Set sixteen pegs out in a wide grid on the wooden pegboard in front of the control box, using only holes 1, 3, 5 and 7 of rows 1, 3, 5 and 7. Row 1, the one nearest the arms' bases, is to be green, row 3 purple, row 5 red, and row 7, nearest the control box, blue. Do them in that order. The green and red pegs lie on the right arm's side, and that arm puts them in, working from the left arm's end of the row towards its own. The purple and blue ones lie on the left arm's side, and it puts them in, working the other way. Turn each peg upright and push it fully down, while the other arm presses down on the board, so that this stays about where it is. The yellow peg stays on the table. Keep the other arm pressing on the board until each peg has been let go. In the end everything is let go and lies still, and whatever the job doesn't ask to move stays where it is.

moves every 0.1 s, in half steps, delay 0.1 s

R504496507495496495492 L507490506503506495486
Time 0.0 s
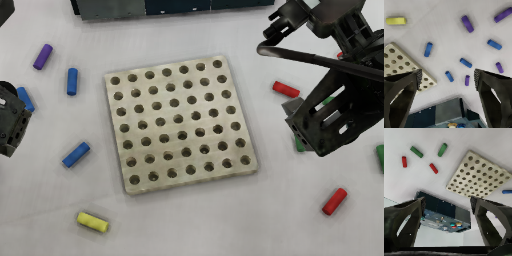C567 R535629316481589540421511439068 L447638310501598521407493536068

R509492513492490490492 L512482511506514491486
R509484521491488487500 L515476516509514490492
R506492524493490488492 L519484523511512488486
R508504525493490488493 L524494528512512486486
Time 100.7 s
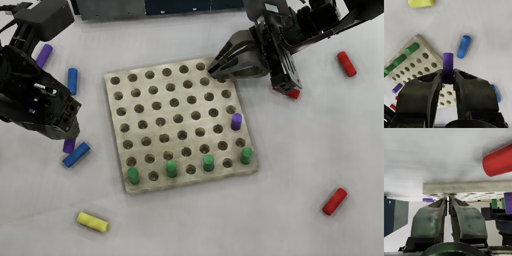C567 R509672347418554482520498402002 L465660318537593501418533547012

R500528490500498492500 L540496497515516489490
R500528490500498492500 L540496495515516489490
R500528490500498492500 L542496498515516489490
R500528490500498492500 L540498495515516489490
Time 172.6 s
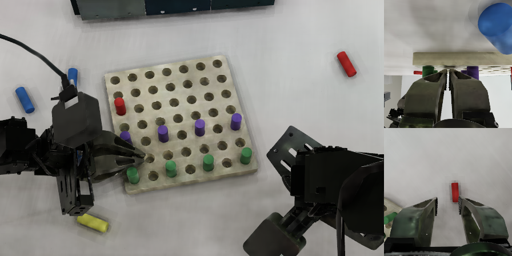C567 R547666301523593529571504430031 L486673314581555519478499597002

R505510495499496496500 L495516495497500505500
R503508497 L493516496497500505500
R501508496 L493516496495498505500
R503508497 L495516495495500505500
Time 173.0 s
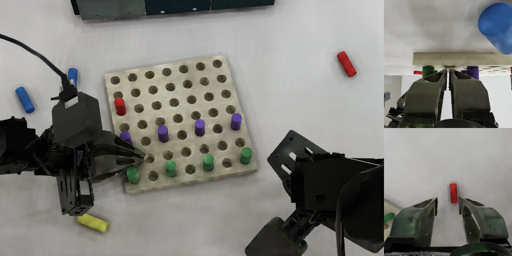C567 R548666301524592529572503430031 L486673314581555519478499597002

R501506496 L493516496497500505500
R500504498 L493516496497500505500
L493516494495500505500
L495516495495498505500
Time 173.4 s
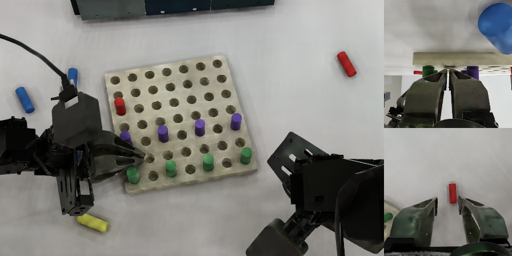C567 R548667301525592529572502431031 L486673314581555519478499597002

L493516494497500505500
L493516496497500505500
R507512496505498495500 L495516495495498505500
R514522493509494488500 L493516496495498505500
R512530493508490485500 L493516496495498505500
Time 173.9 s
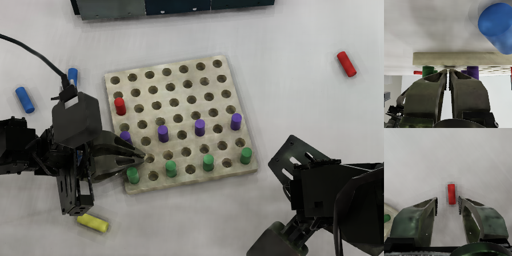C567 R549668300526591531572502431031 L486673314581555519478499597002

R509532496508490485500 L493516496497500505500
R506530499504494491500 L493516496497500505500
R504528501501496494500 L495516495495500505500
R504526499 L493516496495498505500
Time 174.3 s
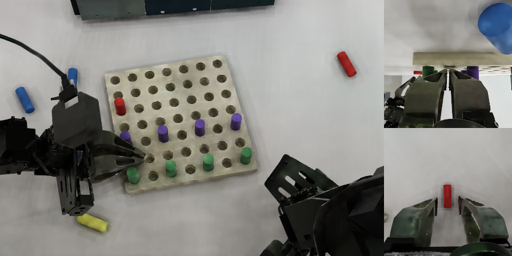C567 R550674299531588535575500434031 L486673314581555519478499597002

R500522498 L493516494497500505500
R498512500502498500469 L493516496497500505500
R498504501502498500469 L493516496495498505500
R500502500500500500483 L493516496495498505500
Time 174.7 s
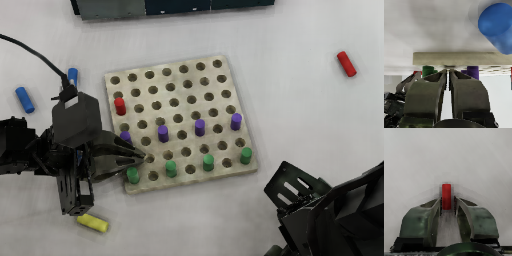C567 R550677299532588536576500435014 L486673314581555519478499597002

R500502498498500500490 L493516496497500505500
R500502498498500500490 L493516496497500505500
R500502498500500500490 L495516495495498505500
R498478501495502505490 L495516495495500505500
R497456503491506512490 L493516496495498505500
R482436514486514525490 L493516496497500505500
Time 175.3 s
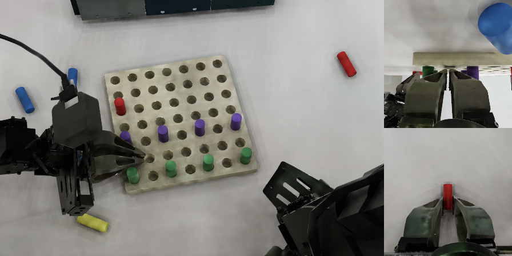C567 R550675299530589535576499436012 L486673314581555519478499597002

R474430521482522533490 L493516496497500505500
R458436527478524538490 L493516496497498505500
R444440534479526542490 L493516496495498505500
R434448542479526542490 L493516496495498505500
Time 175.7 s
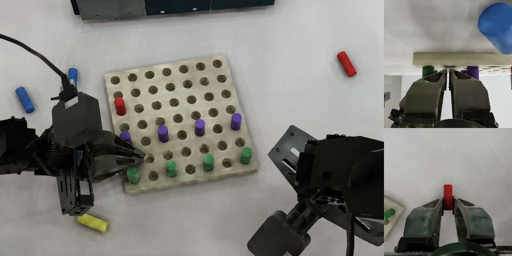C567 R545665301517596520571502430012 L486673314581555519478499597002

R429452545479526542490 L493516496495498505500
R427458548479526542490 L493516496497500505500
R424462551480526540490 L493516496497500505500
R424470551478524540490 L493516496495498505500
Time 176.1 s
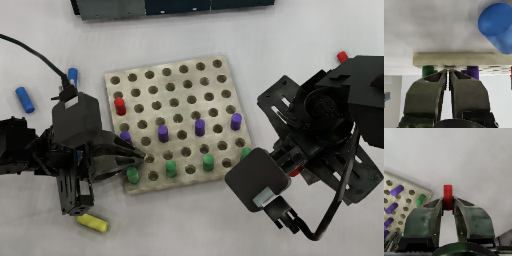C567 R534659307496600506561507421012 L486673314581555519478499597002

R424474551478522540490 L493516496495498505500
R423478553478522540490 L493516496497500505500
R423480555478522540490 L493516496497500505500
R423484555478522540490 L493516496495498505500
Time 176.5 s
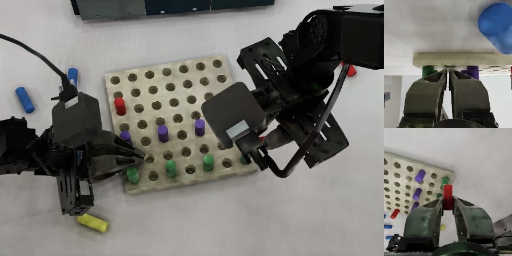C567 R521656314474596493550507413012 L486673314581555519478499597002

R422486557478522540490 L493516496495498505500
R422490557477522542490 L493516496495498505500
R424494558479522542490 L493516496497500505500
R426498558480522540490 L493516496497500505500
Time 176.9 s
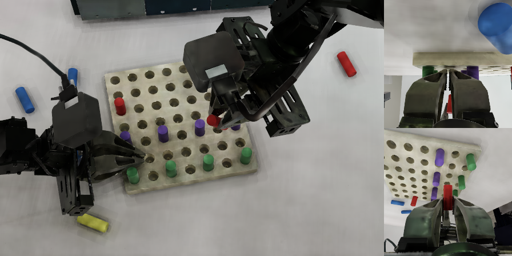C567 R509657321452586483538502408012 L486673314581555519478499597002

R426500560480522540490 L493516496495498505500
R433508556480520538490 L493516496495498505500
R443510548483518535490 L493516496497500505500
R461504540489514526490 L493516496497500505500
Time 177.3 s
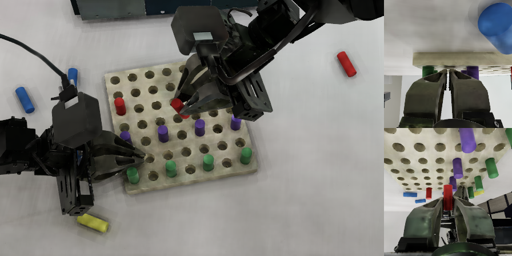C567 R497661327434571478528495404012 L486673314581555519478499597002

R471502534492512523490 L493516496495498505500
R478502532495512521490 L493516496495498505500
R485498529498510516490 L493516496497500505500
R487496528499508512490 L493516496497500505500
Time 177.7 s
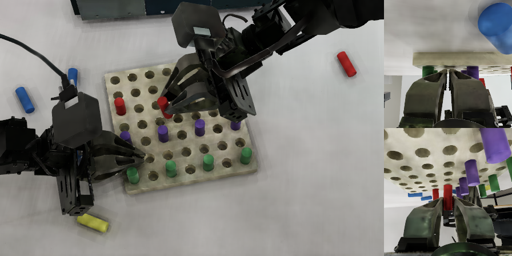C567 R493665330425562477522491403012 L486673314581555519478499597002

R489494526502506511490 L493516496495498505500
R492492525502504509490 L493516496495498505500
R492492525504502507490 L493516496495498505500
R492494525504502507490 L493516496497500505500
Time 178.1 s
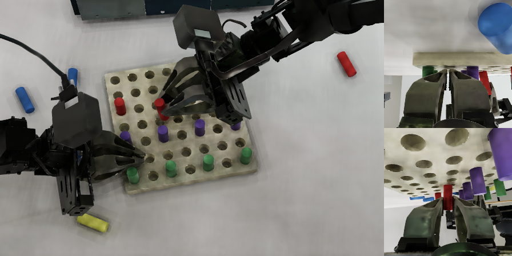C567 R491668331423559477521489403012 L486673314581555519478499597002

R494494523505502505490 L493516496497500505500
R497498520505502503490 L493516496495498505500
R497504520505502503490 L493516496495498505500
R500504518506502501490 L493516496497500505500
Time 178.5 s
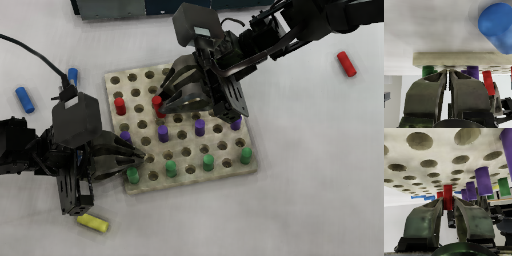C567 R490668332421557477521490403012 L486673314581555519478499597002

R502502517 L493516496497500505500
R503502515 L493516496495498505500
R503502515 L493516496495498505500
R503502515 L493516496497500505500
R503502515 L493516496497500505500
R504502517 L493516496495498505500
R503502515 L493516496495498505500
R502498519 L493516496497500505500
R499492522 L493516496497500505500
R498494524 L493516496495498505500
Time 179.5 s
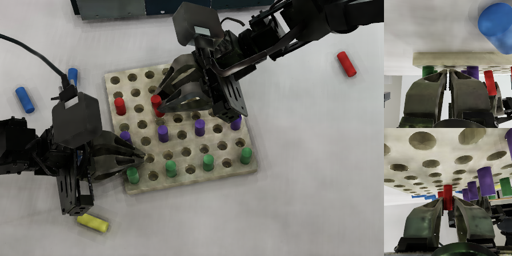C567 R490668332421557477521490403012 L486673314581555519478499597002

R498496526 L493516496495498505500
R498496526 L493516496495498505500
R498496526 L493516496497500505500
R498496524 L493516496497500505500
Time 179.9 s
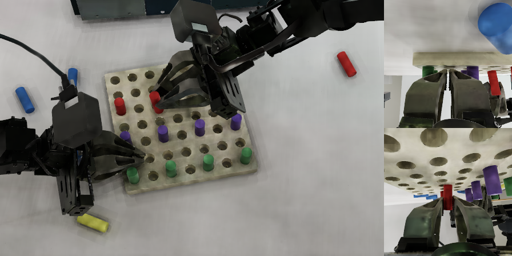C567 R489668334421557477521491403012 L486673314581555519478499597002

R498496524 L493516496495498505500
R497496520 L493516496495498505500
R496496517 L493516496497500505500
R496496516 L493516496497500505500
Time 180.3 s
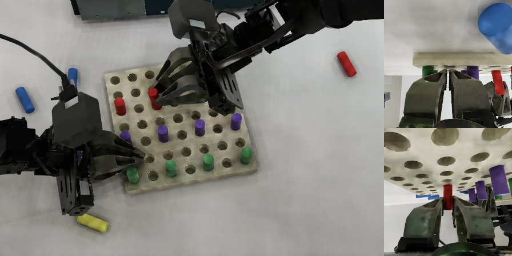C567 R489668335421558478521491403012 L486673314581555519478499597002

R497496514 L493516496495498505500
R498490516 L493516496495498505500
R498490516 L493516496497500505500
R499490514 L493516496497500505500
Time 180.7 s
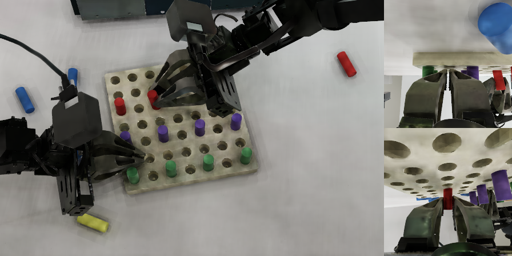C567 R489670335422558478520490403012 L486673314581555519478499597002

R499492512 L493516496495498505500
R502496511 L493516496495498505500
R504500509 L493516496497500505500
R506500510 L493516496497500505500
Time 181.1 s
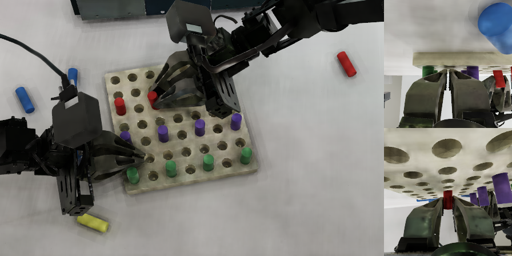C567 R488671335422558478520491402012 L486673314581555519478499597002

R504498509 L493516496495498505500
R504498509 L493516496495498505500
R504498509 L493516496497500505500
R504498509 L493516496497500505500
R504498509 L493516496495498505500
R504498509 L493516496495498505500
R504498509 L493516496497500505500
R504498509 L493516494495500505500
R504498509502502500521 L493516496495498505500
R504498509502502500521 L493516494495498505500
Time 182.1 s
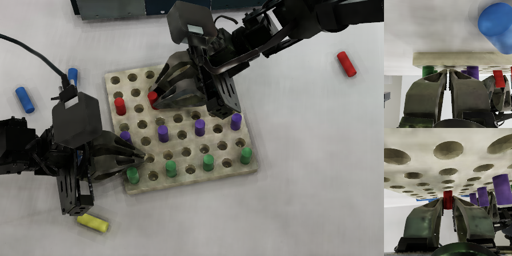C567 R489671335421558478521491403014 L486673314581555519478499597002

R503494511501502502515 L493516496497500505500
R500488510 L493516496497500505500
R500488508 L493516496495498505500
R498490508 L493516496495498505500
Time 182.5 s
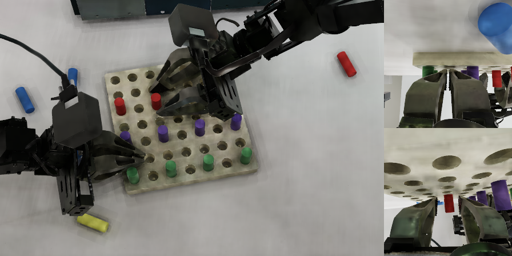C567 R489672335422558478520491402031 L486673314581555519478499597002

R497490505 L493516496497500505500
R516460510501500494500 L493516496497500505500
R535428515500500490500 L493516494495498505500
R562432515498502481500 L493516496495498505500
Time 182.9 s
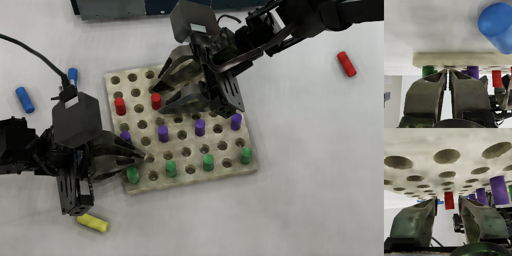C567 R491669336422559478520490403031 L486673314581555519478499597002

R578456511494504474500 L493516496495498505500
R581476505493506471500 L493516496497500505500
R582486503493506469500 L493516496497500505500
R583488504492506467500 L493516496495498505500
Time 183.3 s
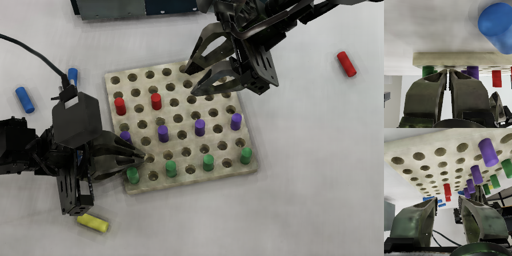C567 R503662338431569478515483403031 L486673314581555519478499597002

R573492504493506471500 L493516496495498505500
R575494504495508470500 L493516496497500505500
R581494505495510468500 L493516496497500505500
R569496504496508472500 L493516496495498505500
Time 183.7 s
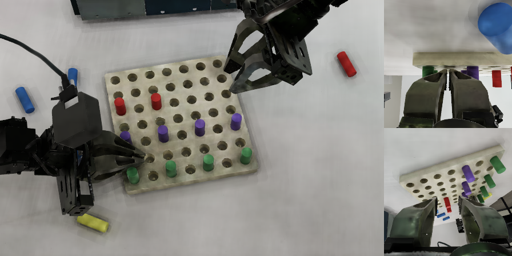C567 R516662338444579476506476403031 L486673314581555519478499597002

R571496503497508470500 L493516494495498505500
R577498504496510466500 L493516496497500505500
R565496504498508473500 L493516496495498505500
R568498506499508471500 L493516496495498505500
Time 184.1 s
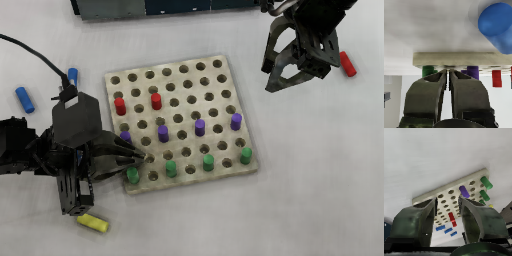C567 R529662339458588476496472404031 L486673314581555519478499597002

R577500506498512465500 L493516496497500505500
R563498505498510473500 L493516494495500505500
R564498507501510471500 L493516496495498505500
R574498508502512466500 L493516494495498505500
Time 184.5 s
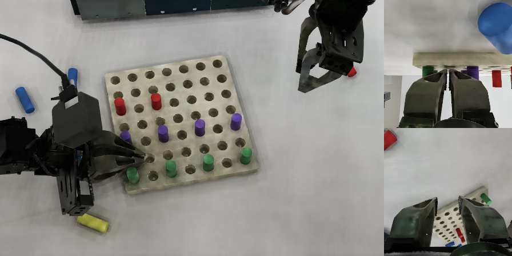C567 R540663339473593476485471405031 L486673314581555519478499597002

R558498508502508474500 L493516496497500505500
R564500507501510471500 L493516496497500505500
R575502506500512465500 L493516496495498505500
R558502506502508474500 L493516494495498505500
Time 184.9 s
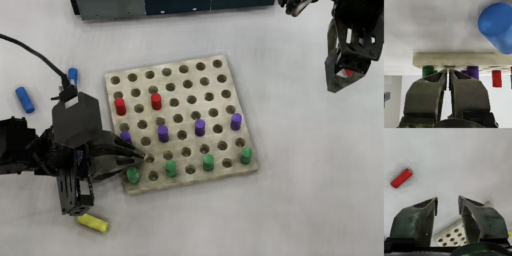C567 R551663340489597476473474407031 L486673314581555519478499597002

R562504509503508472500 L493516496497500505500
R574506510502512466500 L493516496495498505500
R558504508503510472500 L493516496495498505500
R558510508503508472500 L493516496497500505500
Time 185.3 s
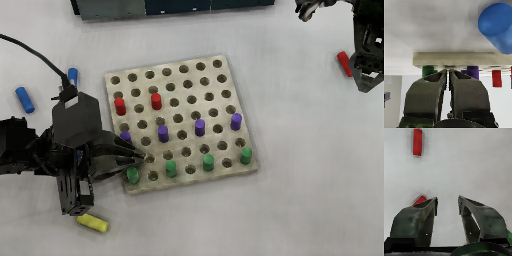C567 R562664340505597477463481409031 L486673314581555519478499597002

R560514508503508470500 L493516496497500505500
R556516507500508473500 L493516494495498505500
R550516506500506475500 L493516496495498505500
R544516507501504480500 L493516496495498505500
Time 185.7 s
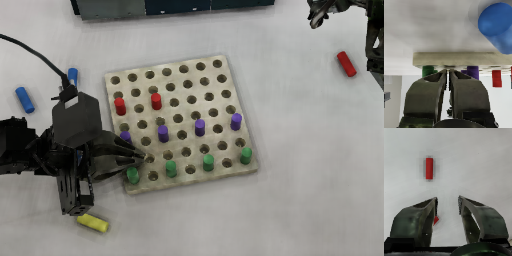C567 R571665341519595477455488411031 L486673314581555519478499597002

R535514507502504482500 L493516496497500505500
R527510509501502486500 L493516496497500505500
R521510507500502490500 L493516496495498505500
R519510507500502490500 L493516496495498505500
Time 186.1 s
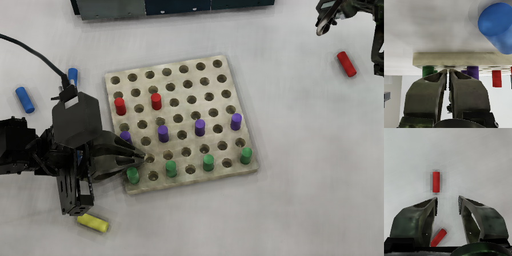C567 R576667341528593476452492413031 L486673314581555519478499597002

R521512507502502490500 L493516496497500505500
R517510506502502492500 L493516496497500505500
R517510504502500492500 L493516494495498505500
R519512507500500490500 L493516496495498505500
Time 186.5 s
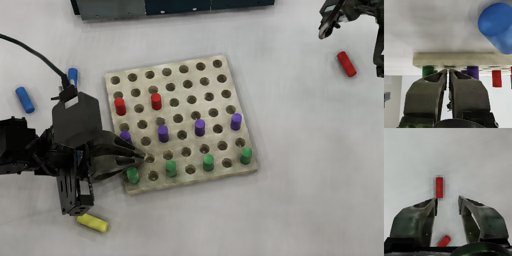C567 R579668341532592476451494413031 L486673314581555519478499597002

R513510505500500492500 L493516496495498505500
R509508504 L493516496497500505500
R505506505 L493516496497500505500
R503504505 L493516496495498505500
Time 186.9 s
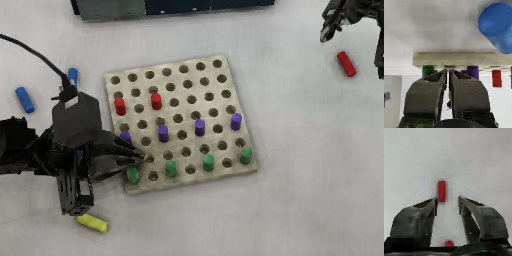C567 R581669341534591476450496413031 L486673314581555519478499597002

R503504505 L493516496495498505500
R503504505 L493516496497500505500
R501504504 L493516496497500505500
R501502504 L493516496495498505500
L493516496495498505500
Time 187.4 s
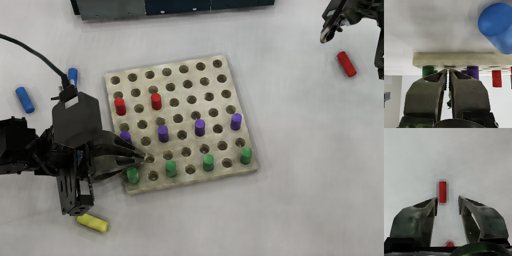C567 R581669342535590476450496413031 L486673314581555519478499597002

L493516496497500505500
L493516496497500505500
L493516496495498505500
R506508501501500496500 L493516496495498505500
R514516501500502490500 L493516496497500505500
R514522501499500487500 L493516496497500505500
R510526500498498489500 L493516496495498505500
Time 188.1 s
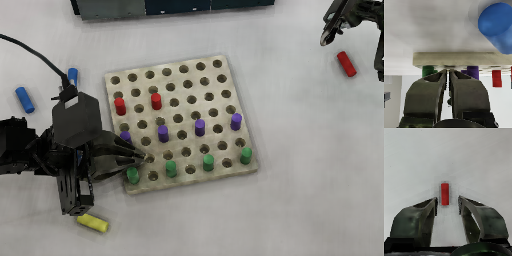C567 R583671342538589476449498414031 L486673314581555519478499597002

R504524501499498494500 L493516494495498505500
R498522500 L493516496497500505500
R494520499 L493516496497500505500
R492520498 L493516494495498505500
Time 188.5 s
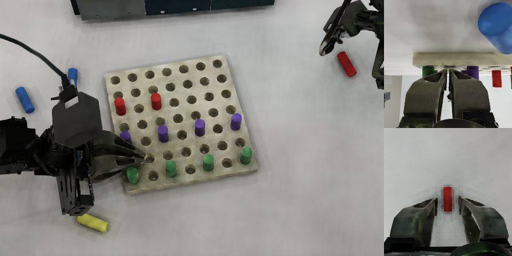C567 R584676342541588475449500414031 L486673314581555519478499597002

R492512498500498500469 L493516494495498505500
R494504499500498500469 L493516496495498505500
R493504496498498501483 L493516496495498505500
R493504496498498501490 L493516496497500505500
